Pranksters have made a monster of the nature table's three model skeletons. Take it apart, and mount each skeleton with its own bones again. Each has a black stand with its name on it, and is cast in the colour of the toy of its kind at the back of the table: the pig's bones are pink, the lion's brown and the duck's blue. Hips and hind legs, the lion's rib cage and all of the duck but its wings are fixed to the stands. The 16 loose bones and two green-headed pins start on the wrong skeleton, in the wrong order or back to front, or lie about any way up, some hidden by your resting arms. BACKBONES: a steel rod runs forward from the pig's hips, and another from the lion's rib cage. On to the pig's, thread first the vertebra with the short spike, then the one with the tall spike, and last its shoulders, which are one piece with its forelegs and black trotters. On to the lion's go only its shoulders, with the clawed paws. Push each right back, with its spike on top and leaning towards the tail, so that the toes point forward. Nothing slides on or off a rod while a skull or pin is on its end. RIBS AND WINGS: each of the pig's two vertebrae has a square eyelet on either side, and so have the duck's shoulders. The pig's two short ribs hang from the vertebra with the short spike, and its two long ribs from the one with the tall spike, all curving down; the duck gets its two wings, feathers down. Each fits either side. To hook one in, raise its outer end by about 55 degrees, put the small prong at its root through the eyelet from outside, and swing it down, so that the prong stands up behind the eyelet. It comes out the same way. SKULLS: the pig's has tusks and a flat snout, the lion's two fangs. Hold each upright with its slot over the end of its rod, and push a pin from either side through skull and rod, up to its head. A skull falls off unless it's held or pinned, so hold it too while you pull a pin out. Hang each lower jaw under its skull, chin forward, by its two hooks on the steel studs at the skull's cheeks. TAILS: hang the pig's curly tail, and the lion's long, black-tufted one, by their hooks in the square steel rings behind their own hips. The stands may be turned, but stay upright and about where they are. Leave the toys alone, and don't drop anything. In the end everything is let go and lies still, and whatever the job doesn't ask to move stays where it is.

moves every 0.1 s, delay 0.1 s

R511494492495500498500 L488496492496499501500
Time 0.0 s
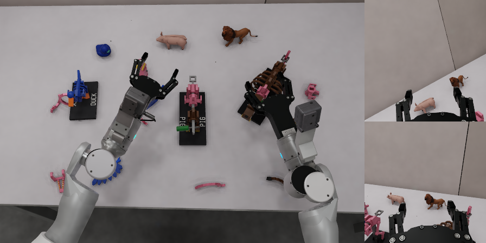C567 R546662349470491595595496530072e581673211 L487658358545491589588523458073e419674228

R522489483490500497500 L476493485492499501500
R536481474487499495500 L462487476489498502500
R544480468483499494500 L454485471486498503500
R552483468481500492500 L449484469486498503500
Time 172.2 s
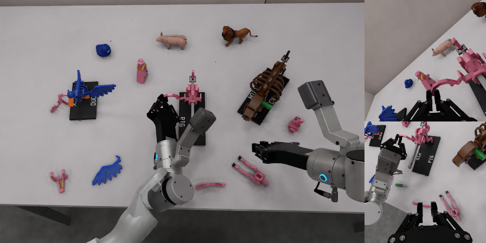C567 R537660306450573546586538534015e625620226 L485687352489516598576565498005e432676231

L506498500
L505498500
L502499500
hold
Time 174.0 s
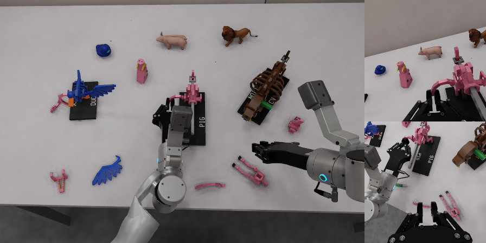C567 R537660306450573546586538534015e625620226 L490691352498520598599515499005e438679225

L502506500500500487496
L503506500500500486496
L503507500500500486496
L502507500500500486496
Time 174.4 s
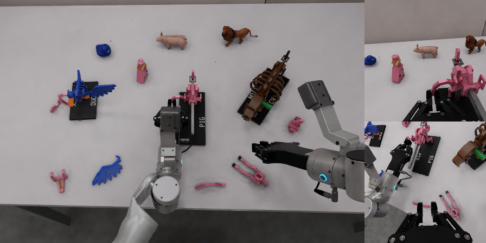C567 R537660306450573546586538534015e625620226 L492693352503520598600495498005e438679223

L503507500500500485496e498500500
L503506500500499486496e497500502
L503504500501500487496
L504504500501500486496
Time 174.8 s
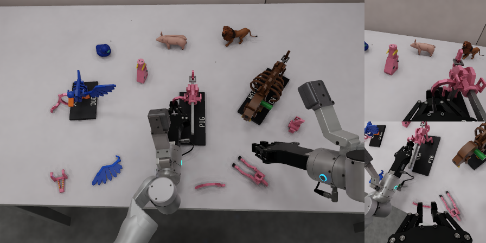C567 R537660306450573546586538534015e625620226 L493695352507519598597474499005e439679223

L502504500500500492496
L500502500
hold
hold
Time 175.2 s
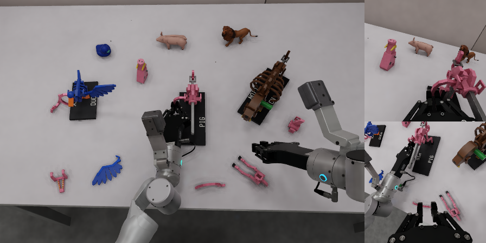C567 R537660306450573546586538534015e625620226 L494696352508518598594465498005e440679222

L500501500500500500514
L500501500500500500510
L500501500500500500507
hold
hold
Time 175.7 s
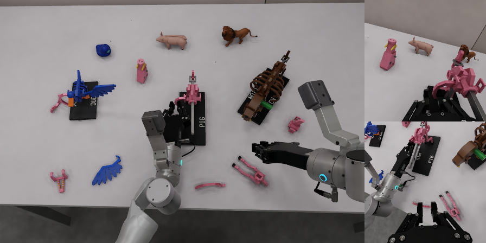C567 R537660306450573546586538534015e625620226 L494696352509518598594465498014e440680222

hold
L499497487
L498495475
L498495465
L498494460
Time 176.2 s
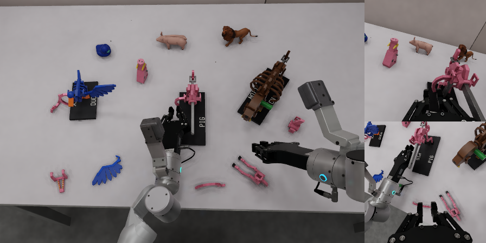C567 R537660306450573546586538534015e625620226 L493695346508518598594465498014e437680217

L496495463e479499475
L493497469498501501500e478497479
L482498483497504503500
L472500494495505504500
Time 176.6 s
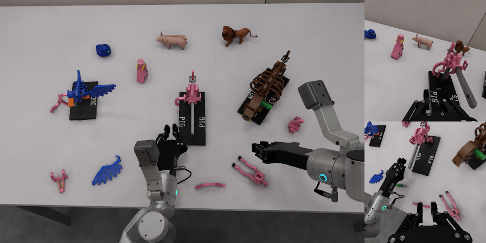C567 R537660306450573546586538534015e625620226 L491693333510520598594466497014e429679208

L452501504493507507500
L442501508491510509500
L430499510491510511500
L430498510491510511500
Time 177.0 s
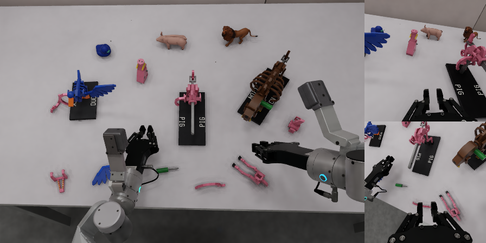C567 R537660306450573546586538534015e625620226 L472695334520533592596474489014e411673207

L429499511490510512500
L429499511490511512500
L427499512490510511500
L426501512490510511500
